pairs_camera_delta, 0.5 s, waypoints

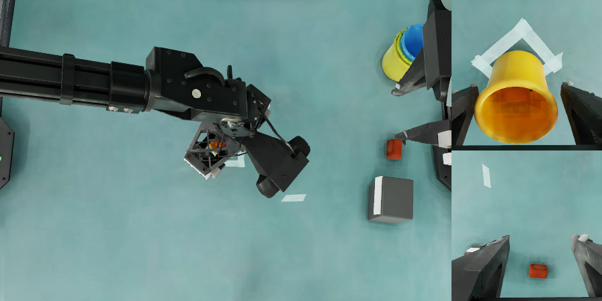R 219 -45 456, -41 18 90, 5 -98 21, 48. L 1 -14 637, -3 22 98, -65 74 -18, 66. Camera 668, 1 -21 -98

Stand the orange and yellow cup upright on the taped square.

L: position x=-3 y=-13 z=-63 rotation rx=+0.0 ry=+1.1 rz=-0.3 grip=+1
